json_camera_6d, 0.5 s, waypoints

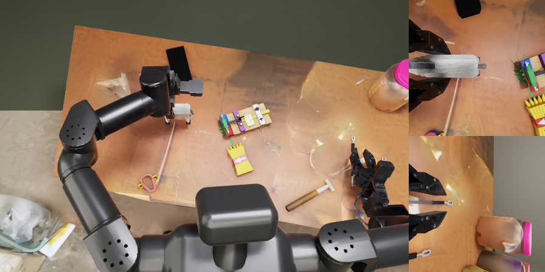R 605 64 1304, 13 -65 75, 99 15 -4, 32. L -125 -98 1278, 3 31 95, -1 95 -31, 42. Camera 1315, 1 -32 -95
{"right": {"position": [0.605, 0.064, 1.304], "rotation": [0.085, -0.745, -0.662, 0.987, 0.152, -0.044], "gripper": 0.032}, "left": {"position": [-0.125, -0.098, 1.278], "rotation": [1.000, 0.001, -0.029, -0.010, 0.949, -0.314], "gripper": 0.042}}

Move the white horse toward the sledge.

{"right": {"position": [0.605, 0.064, 1.304], "rotation": [0.086, -0.744, -0.662, 0.987, 0.153, -0.044], "gripper": 0.032}, "left": {"position": [-0.130, -0.083, 1.278], "rotation": [1.000, -0.009, 0.020, 0.014, 0.947, -0.321], "gripper": 0.000}}
